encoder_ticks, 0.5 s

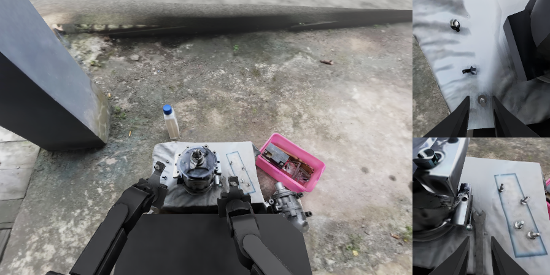R joints 17 5 35 -87 -5 -27 19, 376 -56 287, 74 11 -67, 15 -99 0, 26. L joints -14 -14 -13 87 8 -9 -43, 391 184 259, 43 -18 -89, -38 -92 0, 29. Torso joints 240. Base. Camera 217 25 934, 50 -1 -87, 0 -100 1
2244,2105,2451,1063,1994,1743,2265,26,1893,1885,1897,3037,2135,1943,1564,29,240,0,0,2048

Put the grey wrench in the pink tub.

2239,2102,2444,1145,1966,1763,2186,27,1890,1882,1913,3095,2161,1938,1520,30,240,0,0,2048
